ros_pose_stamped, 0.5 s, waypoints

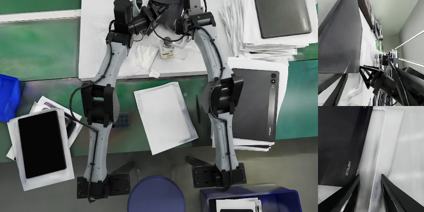R 636 -155 47, 53 1 -85, -14 -98 -10, 45. L 654 -51 116, 49 -84 -25, -6 -31 95, 97. Camera 145 1 766, 20 -2 -98, -8 -100 0
right_pose: {position: {x: 0.6358, y: -0.1550, z: 0.0474}, orientation: {x: -0.957, y: 0.081, z: -0.276, w: 0.031}}
right_gripper: {position: 0.0454}
left_pose: {position: {x: 0.6541, y: -0.0505, z: 0.1161}, orientation: {x: 0.780, y: 0.125, z: 0.221, w: 0.573}}
left_gripper: {position: 0.0971}

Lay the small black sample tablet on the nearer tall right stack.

right_pose: {position: {x: 0.6363, y: -0.1530, z: 0.0445}, orientation: {x: -0.957, y: 0.078, z: -0.277, w: 0.032}}
right_gripper: {position: 0.0458}
left_pose: {position: {x: 0.6503, y: -0.0714, z: 0.1251}, orientation: {x: 0.771, y: 0.089, z: 0.252, w: 0.577}}
left_gripper: {position: 0.0962}
